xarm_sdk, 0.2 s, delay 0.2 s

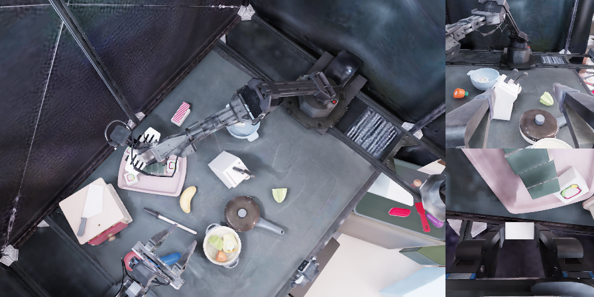R 333 86 78, 56 15 -82, -23 97 2, 36. L 7 173 281, 2 -100 -1, -100 -2 9, 59. Camera -121 151 1301, 19 -21 -96, -75 -66 -1
right.set_servo_cartesian([332.9, 86.0, 78.4, 178.7, 35.3, -167.5])
right.set_gripper_position(521)
left.set_servo_cartesian([7.2, 173.1, 281.3, 93.7, -85.0, -2.5])
left.set_gripper_position(850)

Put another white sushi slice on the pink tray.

right.set_servo_cartesian([333.8, 93.8, 31.7, 180.0, 37.6, -162.6])
right.set_gripper_position(257)
left.set_servo_cartesian([7.3, 173.1, 281.4, 92.8, -84.9, -1.5])
